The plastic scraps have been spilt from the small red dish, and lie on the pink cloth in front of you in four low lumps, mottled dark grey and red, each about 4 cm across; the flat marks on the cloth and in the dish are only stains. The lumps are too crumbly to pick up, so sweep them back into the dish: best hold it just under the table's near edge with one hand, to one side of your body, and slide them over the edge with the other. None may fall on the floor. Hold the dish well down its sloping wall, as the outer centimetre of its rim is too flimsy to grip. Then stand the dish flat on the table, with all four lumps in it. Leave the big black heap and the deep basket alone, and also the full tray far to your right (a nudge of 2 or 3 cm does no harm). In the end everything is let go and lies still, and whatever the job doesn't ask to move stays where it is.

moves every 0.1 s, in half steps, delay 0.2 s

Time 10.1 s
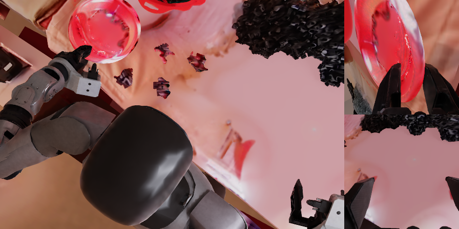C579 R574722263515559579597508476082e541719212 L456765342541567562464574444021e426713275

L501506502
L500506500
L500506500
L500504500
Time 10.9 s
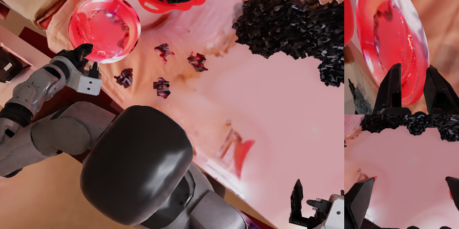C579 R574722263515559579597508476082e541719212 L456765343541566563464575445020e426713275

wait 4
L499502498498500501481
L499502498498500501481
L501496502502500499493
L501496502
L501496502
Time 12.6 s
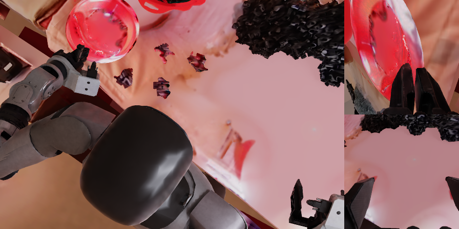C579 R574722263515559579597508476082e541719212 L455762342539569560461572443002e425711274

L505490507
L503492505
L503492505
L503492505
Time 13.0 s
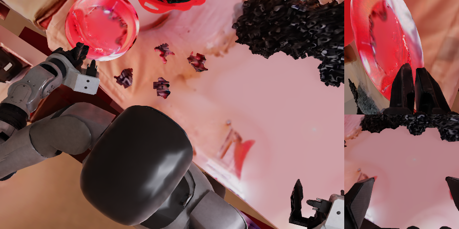C579 R574722263515559579597508476082e541719212 L455759342539569561461573443002e424709274

L503494505
L504496502
hold
hold
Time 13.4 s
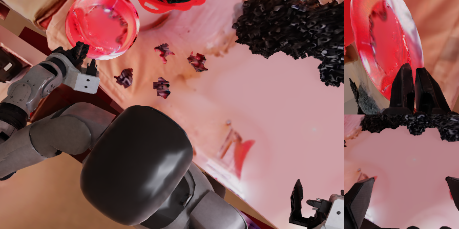C579 R574722263515559579597508476082e541719212 L456758342540568562462573444002e424709274

hold
hold
R493502507499496498492 L495500489499502498499
R487504516497492499492 L490500478497504499499
R482506523497488499500 L485500471497506499499
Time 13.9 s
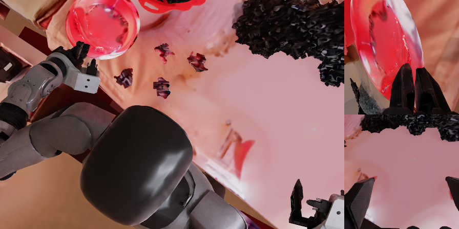C579 R574722263515559579597508476080e541719212 L456758342540567562462574444002e424709274

R480506524497486499500 L484500470498506501499
R480506524496486498500e505490494 L486500469498506501499
R478506525496486498500e506486491 L484502467498506501499
R474506525497484499500 L483502468497508502499
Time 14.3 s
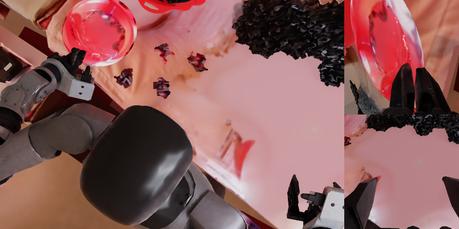C579 R572723266510560579598507482074e541720213 L454758338542568560461573444002e424706271

R481502518500488500500 L487502478499506503499
R484502516497490499500 L487502478498506504499
R484504519496488498500 L487502475
R480506524496486498500 L482504467497506502499
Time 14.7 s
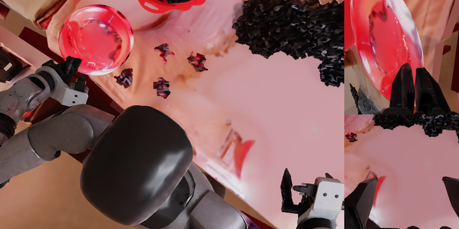C579 R568724269505561579599506489074e542718212 L452757333544568558458573446002e424702269

R479506522497486499500 L482504467497506502499
R479506522497488499500e513488498 L480504465497508502499
R479506522496488498500e515484497 L480504465497506502499
R475506524497484499500 L480504465497506502499
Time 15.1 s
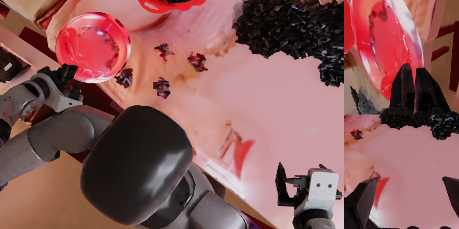C579 R566725273501563578600504495074e545718213 L450757329546569556456572447002e424700267

R482502520497488499500 L485504474498504504499
R483504517497490499500 L485504474498504504499
R483506517497490499500 L481504469495504503499
R479508519497488499500 L479504463495506503499
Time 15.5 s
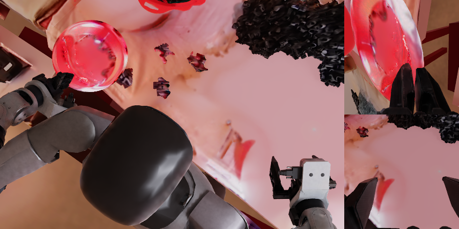C579 R563725277496564577600503502074e547716214 L448757324548569554454572448002e424697265

R479506522497486499500e518484505 L478504462495506503499
R479506522494486499500e521482502 L478504462495506503499
R475506524496486501500 L478506462495506503499
R477506523498486501500 L478506462495506503499
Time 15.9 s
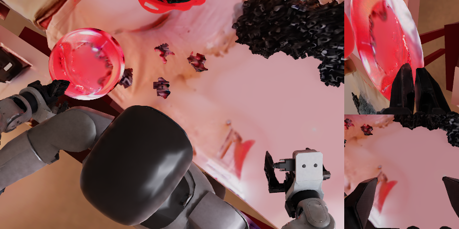C579 R560726280492566575600502509074e549716215 L446757319550570551452571449002e424695264

R485506513498492501500 L482506471495502503499
R485506513497490499500 L481504469495502503499
R483504517497490499500e517482503 L479504466495504503499
R478508520496486498500e519478504 L477506460493506505499
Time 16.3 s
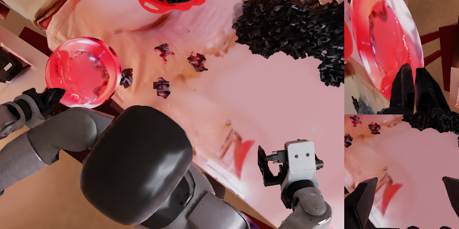C579 R556727283487567573599502516074e553715217 L444757315551571549450571451002e424693263

R473506521498486501500 L476506458493504505499
R475506524498486501500 L476504458493504505499
R478506520497488499500 L475504457493504505499
R478510518496488501500e521482512 L476506456493506505499
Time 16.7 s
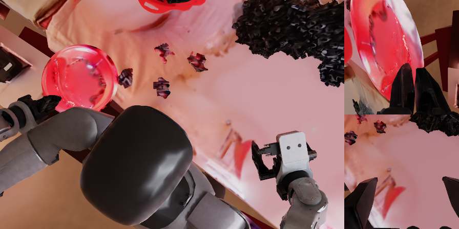C579 R553728287483568571597501523074e555712219 L442757310552571547447570452002e425691262

R485508510496492501500e514476500 L482506467495502503499
R480504514498490501500 L480506465493502505499
R479504519501490502500 L480506460492504503499
R478506520500486500500 L476506456491504504499
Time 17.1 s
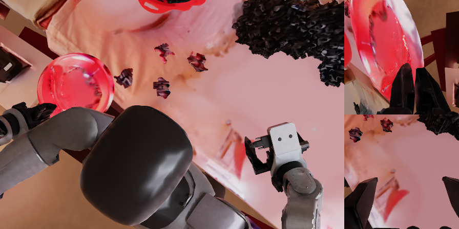C579 R550730289479570568596500529074e558710221 L439757306553572545445570454002e425690261

R477508519498486501500e518478512 L477506453491504504499
R479508519497488499500e519474514 L477504453493504505499
R478506520498486501500 L476506451493506505499
R479504519499490503500 L479506459493504505499
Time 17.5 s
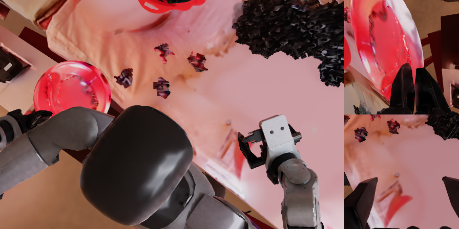C579 R546731292474571565593500537074e561709224 L437757301555572542444569455002e425689261

R481506515498490501500 L478512457490506507499
R481506515500488500500 L478514457490506507499
R477508516501486502500 L477518453487508506499
R479508519503486501500 L480524460489508505499
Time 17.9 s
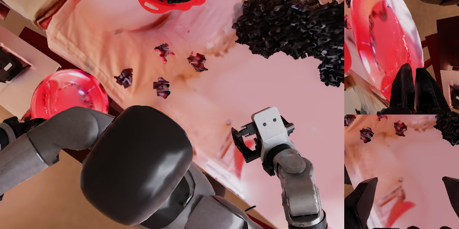C579 R543732295469572563590501543074e564707227 L435757297556573539441569457002e426689261

R480508521502486499500e510496522 L483530465487508506499
R482506520502488499500e510494522 L486532469489506508499
R481508518502488499500 L488534472487504506499
R481508518503488501500 L490538475487504506499
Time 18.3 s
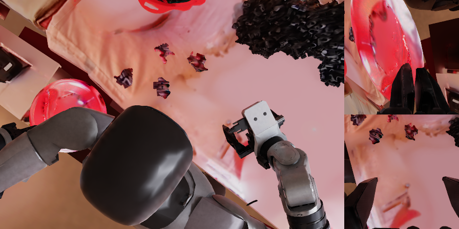C579 R538734297463571559586502551074e565708231 L434761293557574534438567459002e425690262

R480508521502486499500 L491540477486506507499e490512521
R480506521502486499500 L488538476487506509499e490510524
R479506519502486499500 L490538478487504509499
R483508517502488499500 L492536479489502505499
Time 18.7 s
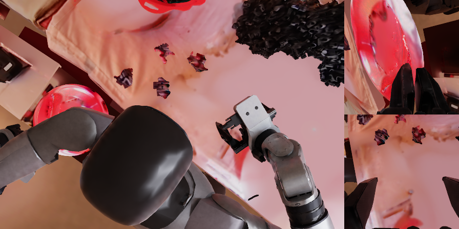C579 R534736300458571556581502558074e566708235 L434766293557576529435564460002e424694264

R481506518503488498500 L495534482487504506499
R479506519503486498500 L496534481486506507499
R479506519503486498500 L498536480484508509499
R487504516503490498500 L494528477486506507499
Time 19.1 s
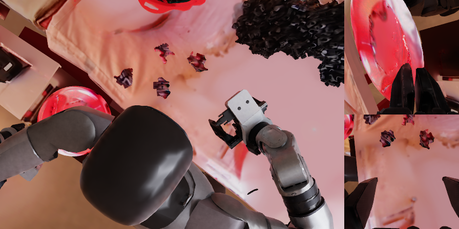C579 R530738302453572552576503564074e566710240 L435772294557578526433563460002e423697267

R486504515503490498500 L499522481487502506499e496502515
R483504517504488499500 L505518487489502505499e495498513
R478504520504486499500 L514518495493500505499
R479504522504486499500 L519514499494498502499
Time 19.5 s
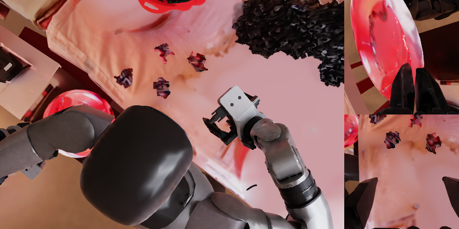C579 R527740304450572549572503570074e566711243 L436776294556580521430559460002e423700270

R479504522503486498500 L520510501495498503499
R479506519503486498500 L521508502492498503499
R479506519503486498500 L522508504494498502499
R479506519503486498500 L521508505494498502499
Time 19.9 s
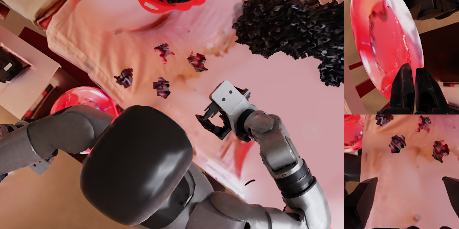C579 R523742306446571544566503575074e566712248 L440778296555581521430559460002e423701271

R485500517506490498500 L512506499494498502499
R487500516504490499500 L512506496494498502499
R485500517504490499500 L513506498
R484500519506488498500 L517506500
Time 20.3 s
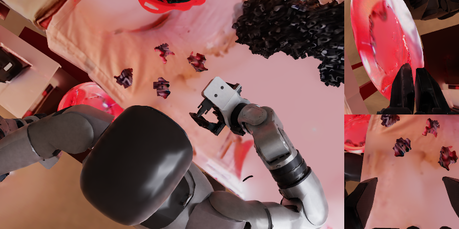C579 R519744308443572540560503580074e565712252 L444779299555581521430558460002e423702271

R484500516506490498500 L516506501
R485498517506490498500 L514506500
R487496516504492499500 L510506498
R489496515503492498500 L509504496
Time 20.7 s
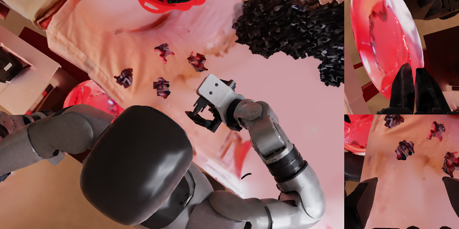C579 R517745309440571537556503583074e564713255 L447779301555581521430558459002e423703271

R490496514505492497500 L509506496
R490496514506492498500 L509506496
R490496514506494498500 L508506494
R490494514506494498500 L507504493
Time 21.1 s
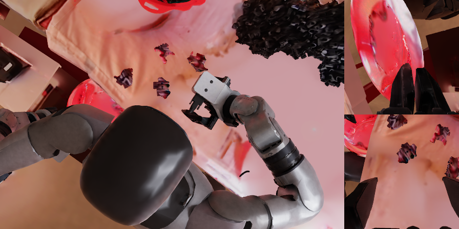C579 R515746310439572534552504585074e564713257 L449779303555581521430558459002e423704272

R493492515506494498500 L507504493
R493492515504494499500 L505504494
R493492515504494499500 L505506494
R494490512506496498500 L503506491
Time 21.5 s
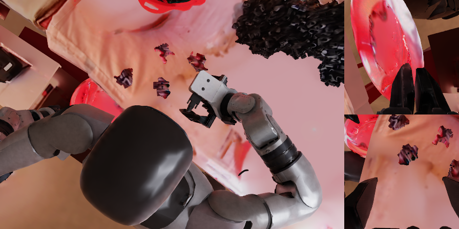C579 R513747311438572533550503587074e563714259 L451779304555581521429558459002e423705272

R495490511506496498500 L503506491
R494490512507496500500 L503504491
R492492513507494500500 L504504492
R492492513506494498500 L506504491
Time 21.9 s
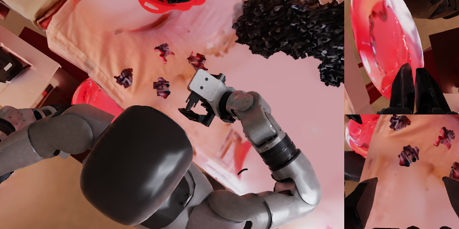C579 R512748311438572531548504588074e563714260 L452780305554581521429558459002e423705272

R492492513506494498500 L507506493
R492490513504494499500 L507506493
R493492515504494499500 L506506491
R493490515506496498500 L506506491
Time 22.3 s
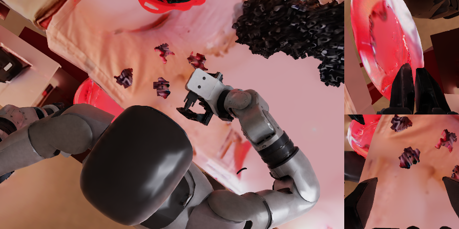C579 R511748312437572530546503589074e562714261 L453780306554581521429558459002e424706272

R495490511506496498500 L503506491
R497490509506498498500 L502504489
R498488511506498498500 L501504487
R498488511507498500500 L499504488
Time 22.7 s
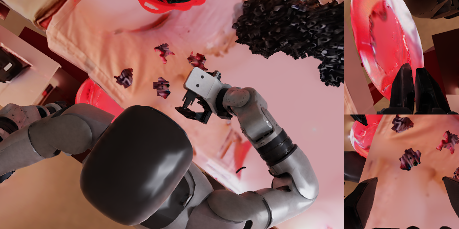C579 R510749312436572529545504589074e562714262 L454780307554581521430558459002e424706272

R498488511507498500500 L498504487
R498490508 L498504487
R500494507 L498504490
R501496504 L499504491
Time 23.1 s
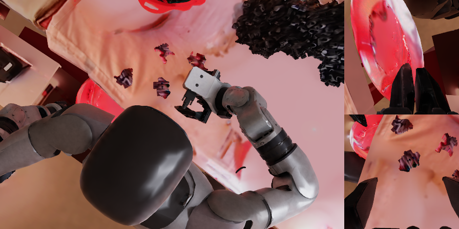C579 R510748313436571530544502590074e562714262 L454780306555581521430558459002e424706272

L498502494
hold
hold
hold
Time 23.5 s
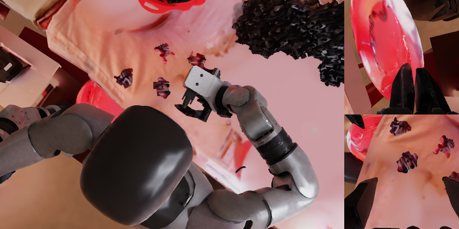C579 R510747314436571530544501590074e562714263 L454780305554582520430557458002e424706272

hold
R491502501498498501500e497500507
R466504504498492508500e491500518
R434512507496486515500e483500536
R406520505494482523500e474500550
R394528505493484525500e463496560
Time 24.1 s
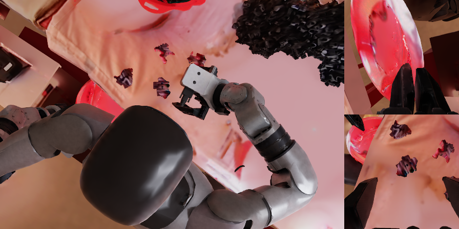C579 R507747315434569529541501591074e560713265 L454780305554582520430557458002e424706272

R391534508492486523500e454494564
R403542514494492516500e450490564
R419546520498500511500e445486558
R442544528503506505500e447484549
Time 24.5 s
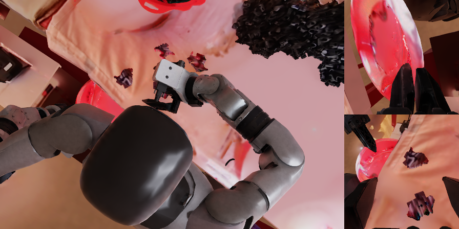C579 R489751318423561521531506595074e554712275 L454780305554582520430557458002e424706272

R465538534507510500500e454486539
R480530534508512497500e462488529
R493520525506510498500e475492517
R499512513502506499500e490498507
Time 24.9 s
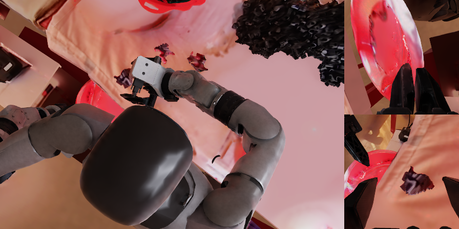C579 R478757323422558524531502595074e545710284 L454780305554582520430557457002e424706272

R499504503
R502504503
hold
hold
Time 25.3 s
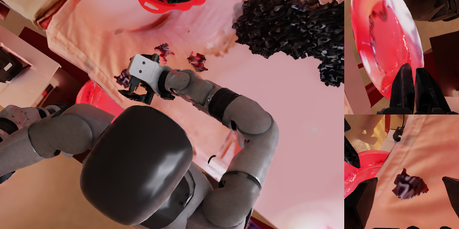C579 R477759325423558527533500594074e542709286 L454780305554582520430557457002e424706272

hold
hold
R491508501
R482516505
R477520506
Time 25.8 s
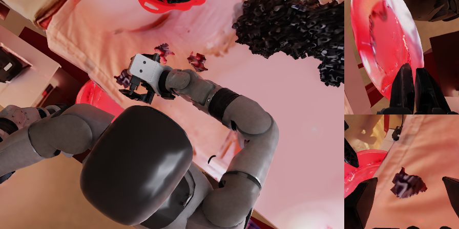C579 R478759325424559528534500594074e542709286 L454780305554582520430557457002e424706272

R487526506
R496532505
R502526503
R502522499
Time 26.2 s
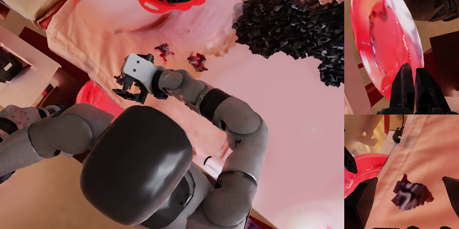C579 R473763326423558528535502594074e538712286 L454780305554582520430557457002e424706272

R501522494
R495518482
R492512474
R490504468
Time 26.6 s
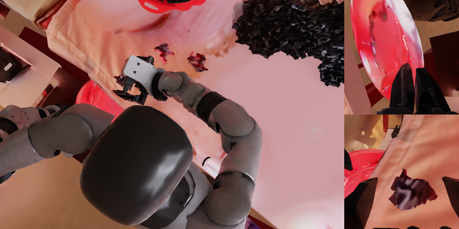C579 R473766326424558528536502593074e536714285 L454780305554582520430557457002e424706272

R490504465
R489504464
R488506462
R487504463
